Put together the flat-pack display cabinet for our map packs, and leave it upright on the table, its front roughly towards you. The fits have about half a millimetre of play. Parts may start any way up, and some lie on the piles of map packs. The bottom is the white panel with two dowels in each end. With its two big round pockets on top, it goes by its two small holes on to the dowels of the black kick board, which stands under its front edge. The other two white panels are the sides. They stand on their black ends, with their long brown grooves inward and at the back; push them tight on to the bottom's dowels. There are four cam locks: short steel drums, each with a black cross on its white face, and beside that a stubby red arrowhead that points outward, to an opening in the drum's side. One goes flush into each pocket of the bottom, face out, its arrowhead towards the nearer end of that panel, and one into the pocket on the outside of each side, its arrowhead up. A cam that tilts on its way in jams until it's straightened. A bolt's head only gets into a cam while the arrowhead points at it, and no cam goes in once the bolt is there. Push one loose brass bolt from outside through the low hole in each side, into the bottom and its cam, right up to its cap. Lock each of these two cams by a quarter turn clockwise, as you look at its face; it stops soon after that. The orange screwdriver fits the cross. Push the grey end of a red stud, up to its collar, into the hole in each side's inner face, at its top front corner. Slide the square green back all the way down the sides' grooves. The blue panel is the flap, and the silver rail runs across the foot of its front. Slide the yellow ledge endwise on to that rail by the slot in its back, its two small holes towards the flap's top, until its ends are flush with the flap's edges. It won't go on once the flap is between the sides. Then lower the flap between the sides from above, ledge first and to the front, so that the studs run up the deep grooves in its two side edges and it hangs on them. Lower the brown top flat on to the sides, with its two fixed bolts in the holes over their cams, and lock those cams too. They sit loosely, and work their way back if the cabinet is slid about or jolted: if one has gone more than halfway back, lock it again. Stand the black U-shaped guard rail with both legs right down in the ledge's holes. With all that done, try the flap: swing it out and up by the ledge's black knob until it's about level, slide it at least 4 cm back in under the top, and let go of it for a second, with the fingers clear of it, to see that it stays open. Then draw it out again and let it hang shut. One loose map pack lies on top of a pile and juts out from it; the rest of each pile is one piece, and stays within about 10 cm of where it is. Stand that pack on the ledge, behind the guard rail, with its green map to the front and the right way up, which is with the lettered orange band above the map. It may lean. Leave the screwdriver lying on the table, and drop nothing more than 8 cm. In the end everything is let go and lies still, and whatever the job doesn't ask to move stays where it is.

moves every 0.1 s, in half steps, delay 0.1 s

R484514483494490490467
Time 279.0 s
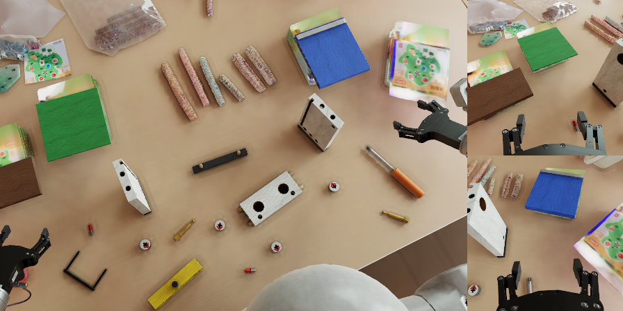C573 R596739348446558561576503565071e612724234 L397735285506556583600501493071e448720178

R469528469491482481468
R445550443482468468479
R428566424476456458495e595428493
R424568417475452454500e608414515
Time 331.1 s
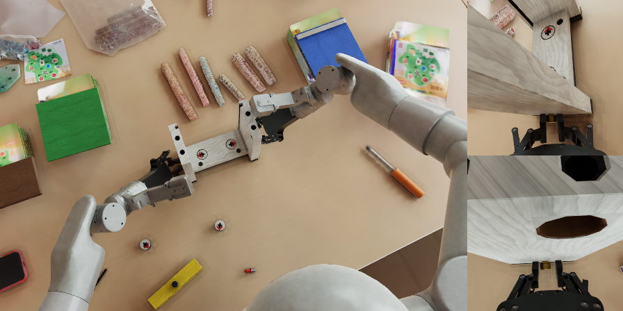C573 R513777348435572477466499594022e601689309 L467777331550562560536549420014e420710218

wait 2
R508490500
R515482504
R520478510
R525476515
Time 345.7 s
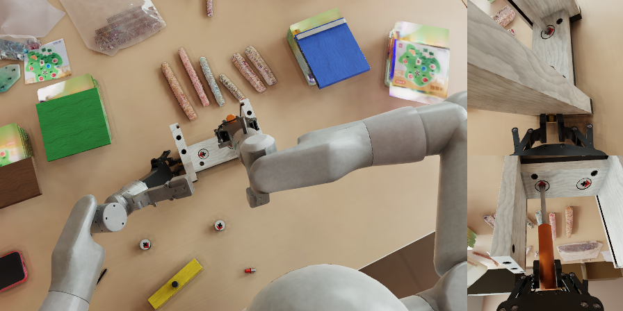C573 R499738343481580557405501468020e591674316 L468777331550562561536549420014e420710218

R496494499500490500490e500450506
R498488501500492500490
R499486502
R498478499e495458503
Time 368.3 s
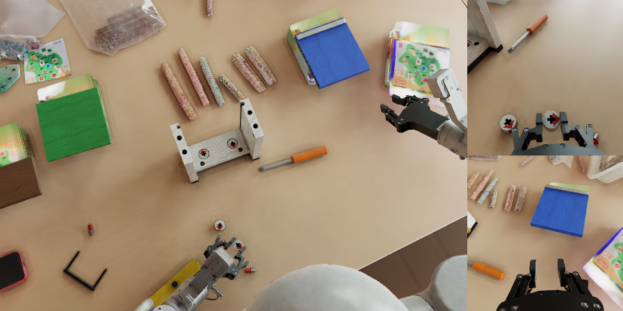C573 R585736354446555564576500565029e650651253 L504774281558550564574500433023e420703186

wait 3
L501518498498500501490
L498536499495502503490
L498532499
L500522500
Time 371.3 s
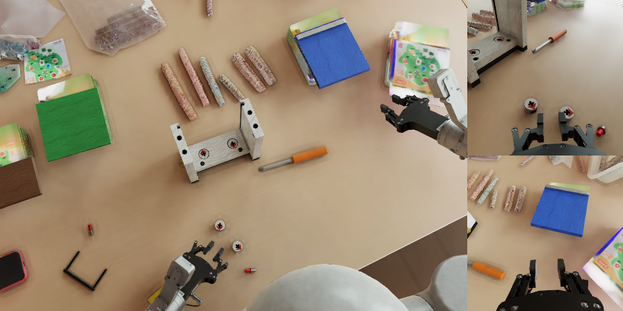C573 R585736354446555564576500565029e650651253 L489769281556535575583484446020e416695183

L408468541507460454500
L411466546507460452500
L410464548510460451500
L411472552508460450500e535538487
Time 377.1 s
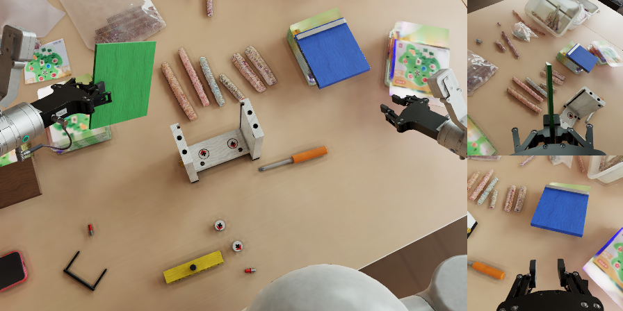C573 R585736354446555564576500565029e650651253 L445690344554557562583473452005e406679231

L630490517486548544496
L636490517487550546496
L633500516485552548496
L625508514484552550496
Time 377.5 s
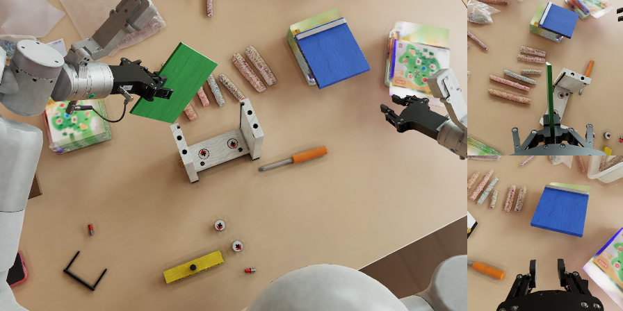C573 R585736354446555564576500565029e650651253 L472690347550580534567490426005e415661253

L588522512488542542496
L554532509490534535496e589424554
L517548505490526528496e568448533
L501554502493524527496
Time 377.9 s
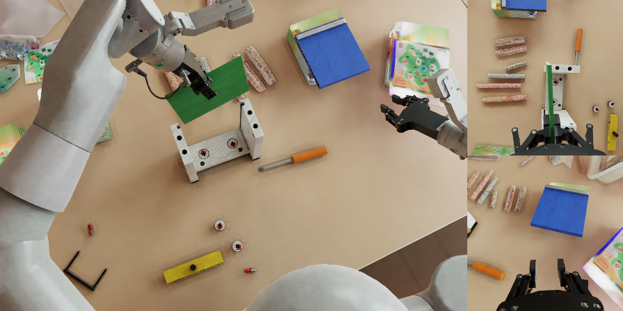C573 R585736354446555564576500565029e650651253 L489696349532594514543498410005e433644269

L496536501496512515496
L502510499
hold
hold
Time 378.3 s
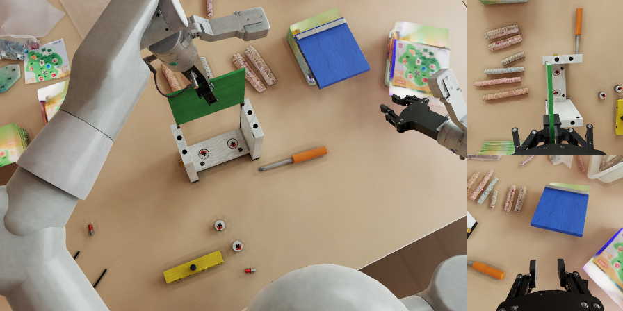C573 R585736354446555564576500565029e650651253 L489702349524597509536500407005e439641272

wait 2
L500504500
L501510498
L501512498
L501512498e509482498
L500510500e511476499
L493506502
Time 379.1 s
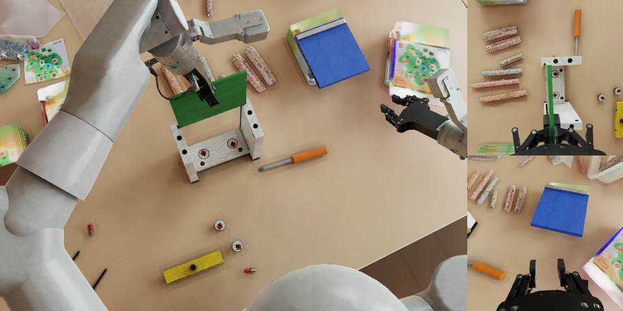C573 R585736354446555564576500565029e650651253 L489704349525596509536499407005e439640272

L500508500
L502508499
L502510499e510490501
L502510499e510486501
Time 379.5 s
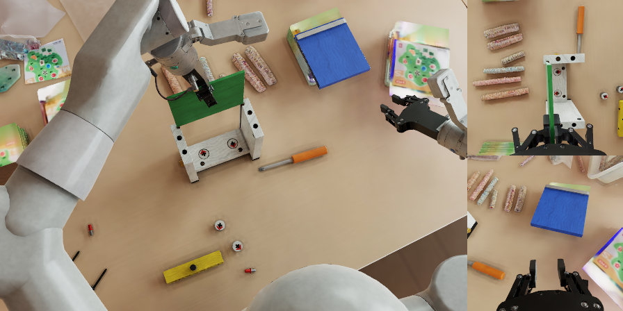C573 R585736354446555564576500565029e650651253 L489705349525596509536500407005e439639272

L498508499
L500508500
L502504501
L500504500
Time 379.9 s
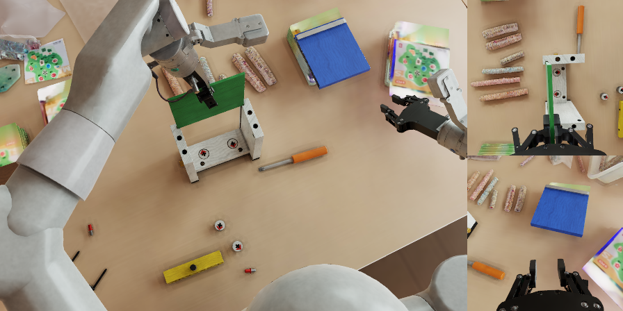C573 R585736354446555564576500565029e650651253 L489707349524597509536500407005e440638272

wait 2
L500520500
L500534500
L501556498
L501568498
L501574498
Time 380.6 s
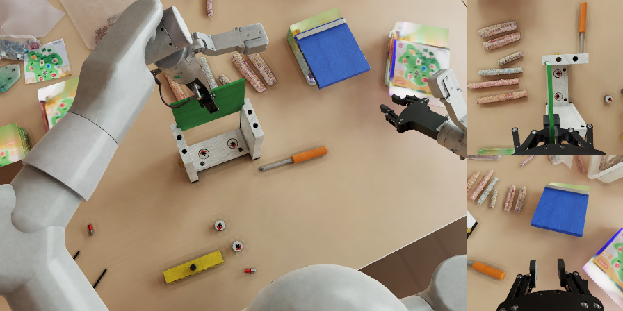C573 R585736354446555564576500565029e650651253 L489715349524597509536500407005e439642273

L499574498
L499574498
L499576498
L499574498
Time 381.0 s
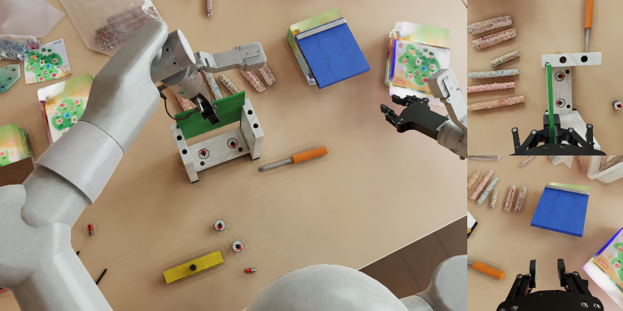C573 R585736354446555564576500565029e650651253 L489730349524596510536500407005e438650274

L499572498
L501554498
L501538498
L500520500
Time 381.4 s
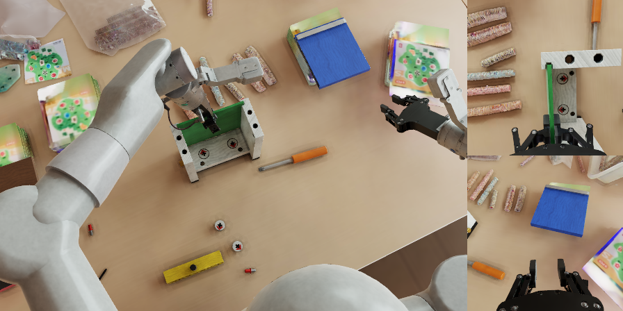C573 R585736354446555564576500565029e650651253 L489742349524597510536500407005e438656275

L500508500
L500500500
hold
L501502498498500501514
L501500498498500501510
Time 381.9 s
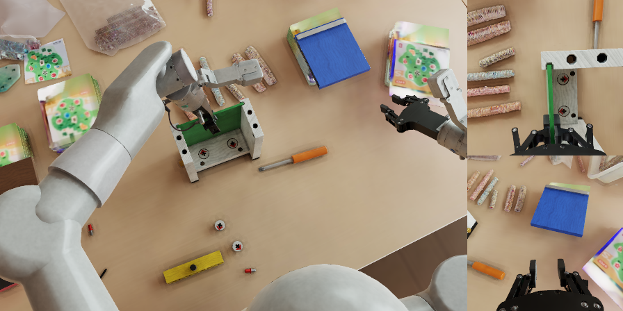C573 R585736354446555564576500565029e650651253 L489744349524597509536500407005e439657275

L500500500500500500506
hold
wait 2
L496482499
L493466496
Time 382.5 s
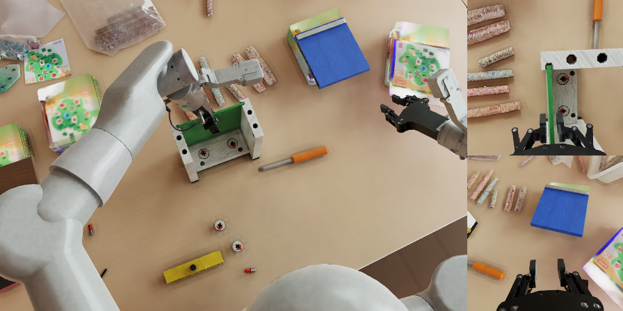C573 R585736354446555564576500565029e650651253 L489743348524597509536499407014e439657276

L488456499
L490456499
L494472500
L500490500
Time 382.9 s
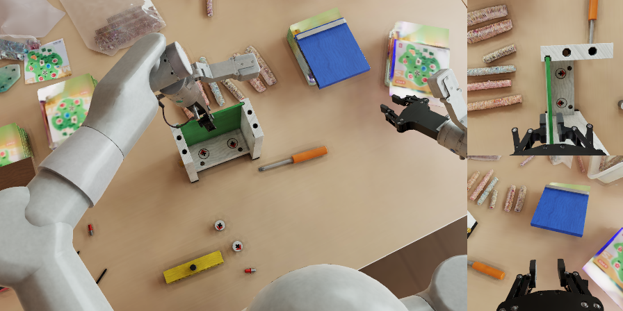C573 R585736354446555564576500565029e650651253 L487736348524597509536500407014e437653274

hold
hold
hold
hold
R475506485490498497494 L476496483503500490486
